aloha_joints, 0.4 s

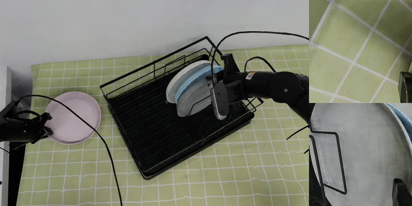R joints 18 91 -66 30 30 -117, 394 -116 196, 56 41 -72, 70 22 67, 16. L joints 28 106 -60 -30 46 16, 339 383 43, 23 -26 -94, 49 -80 35, 4. Camera 89 66 732, 42 -4 -91, -8 -100 0
[0.480, 1.852, -1.045, -0.522, 0.805, 0.271, 0.04, 0.320, 1.593, -1.151, 0.524, 0.518, -2.041, 0.16]

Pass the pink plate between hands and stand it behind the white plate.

[0.402, 1.750, -1.129, -0.532, 0.648, 0.280, 0.00, 0.289, 1.504, -1.245, 0.427, 0.701, -1.921, 0.16]
